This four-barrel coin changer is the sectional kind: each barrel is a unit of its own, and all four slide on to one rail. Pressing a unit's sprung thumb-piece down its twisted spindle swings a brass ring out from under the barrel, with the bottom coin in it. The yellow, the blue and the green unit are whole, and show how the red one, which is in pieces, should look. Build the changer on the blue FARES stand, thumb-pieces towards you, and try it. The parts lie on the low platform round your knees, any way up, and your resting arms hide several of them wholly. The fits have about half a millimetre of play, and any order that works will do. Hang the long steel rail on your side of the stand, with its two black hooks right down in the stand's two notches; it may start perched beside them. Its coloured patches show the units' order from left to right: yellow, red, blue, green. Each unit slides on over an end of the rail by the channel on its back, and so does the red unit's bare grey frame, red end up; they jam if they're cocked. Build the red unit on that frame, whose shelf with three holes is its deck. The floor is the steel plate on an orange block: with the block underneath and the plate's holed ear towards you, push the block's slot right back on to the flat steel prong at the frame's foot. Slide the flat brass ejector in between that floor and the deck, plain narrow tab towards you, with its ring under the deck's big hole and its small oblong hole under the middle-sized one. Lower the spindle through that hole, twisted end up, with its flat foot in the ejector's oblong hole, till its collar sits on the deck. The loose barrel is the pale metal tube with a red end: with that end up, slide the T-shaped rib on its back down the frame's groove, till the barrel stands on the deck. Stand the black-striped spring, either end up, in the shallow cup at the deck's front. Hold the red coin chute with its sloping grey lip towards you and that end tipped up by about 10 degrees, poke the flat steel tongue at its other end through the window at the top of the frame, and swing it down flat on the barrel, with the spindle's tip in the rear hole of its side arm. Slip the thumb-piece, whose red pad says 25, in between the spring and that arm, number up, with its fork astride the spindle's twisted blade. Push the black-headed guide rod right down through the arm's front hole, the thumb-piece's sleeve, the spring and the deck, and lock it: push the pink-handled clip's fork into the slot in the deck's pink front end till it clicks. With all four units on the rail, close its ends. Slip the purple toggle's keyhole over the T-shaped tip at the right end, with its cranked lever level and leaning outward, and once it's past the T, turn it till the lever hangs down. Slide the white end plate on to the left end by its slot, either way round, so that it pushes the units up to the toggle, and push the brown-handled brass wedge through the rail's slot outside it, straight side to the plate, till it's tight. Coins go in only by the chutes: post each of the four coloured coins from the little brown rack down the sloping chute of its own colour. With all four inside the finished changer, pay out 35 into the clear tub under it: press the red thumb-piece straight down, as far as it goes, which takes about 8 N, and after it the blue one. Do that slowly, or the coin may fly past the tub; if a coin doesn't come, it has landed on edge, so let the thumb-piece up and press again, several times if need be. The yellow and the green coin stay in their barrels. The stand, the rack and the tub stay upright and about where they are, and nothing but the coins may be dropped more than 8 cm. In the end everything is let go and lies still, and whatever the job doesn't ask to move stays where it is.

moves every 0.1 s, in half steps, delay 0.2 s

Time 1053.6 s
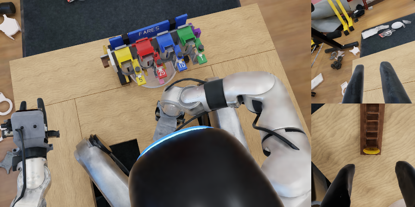C577 R509679279496599487405500530048e551612283 L430629282472526592590540516021e445601196

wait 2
R497516492
R496526488501500498500
R497532490
R502522501
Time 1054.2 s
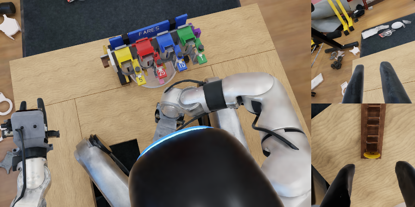C577 R508682276496599485404500529048e550613282 L430629282472526592590540516021e445601196

R503518503
R501518503
R501520498503500499500
R502514501
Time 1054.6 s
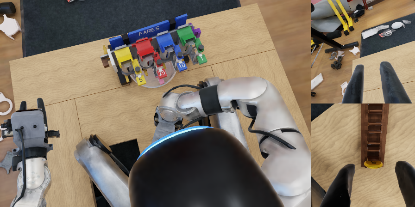C577 R508685276496599486405501530048e549615281 L430629282472526592590540516021e445601196

R502514501
R501516503
R502518501
R503512503
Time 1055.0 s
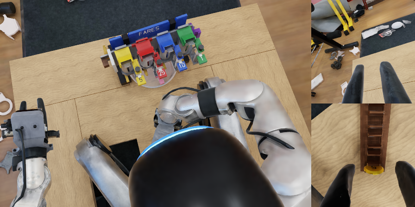C577 R508687275496599486405501531048e548616280 L430629282472526592590540516021e445601196

R503506503
R504504502
hold
hold
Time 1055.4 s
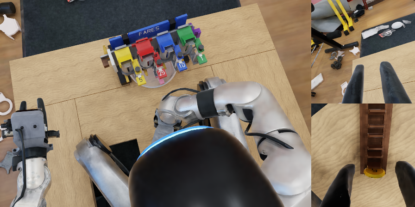C577 R508688275496599486405501531048e547617279 L430629282472526592590540516021e445601196

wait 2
R501502503
R500502504
R500502504501500498460
R499500502500500500460
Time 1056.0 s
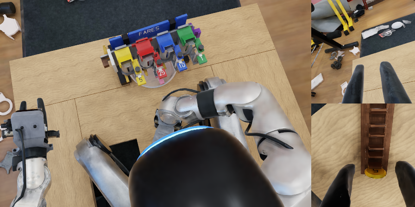C577 R508689276497599487405501531048e547617279 L430629282472526592590540516021e445601196

R500500500500500500466
R499498502500500500476
R501500503500500500476
R499500502500500500476
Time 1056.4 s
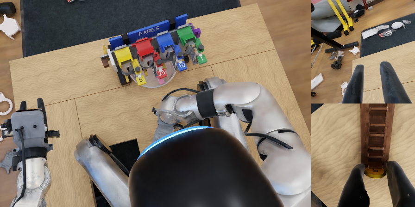C577 R508689276497599487405501531025e547617279 L430629282472526592590540516021e445601196

R501500503
R501500503
hold
hold
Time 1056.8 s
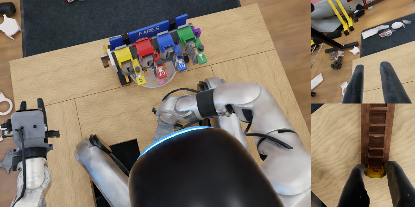C577 R508689276497599487405501530025e548617280 L430629282472526592590540516021e445601196

R500490500
R500482500
R498466499
R496456500
R484440507507490503490
R476428512513482505490
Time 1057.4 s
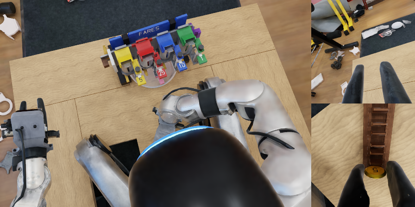C577 R509684276498599489404501529025e548614281 L430629282472526592590540516021e445601196

R467432517519472506490
R464442520523470507490
R463448522526468506490
R466450521528466505490
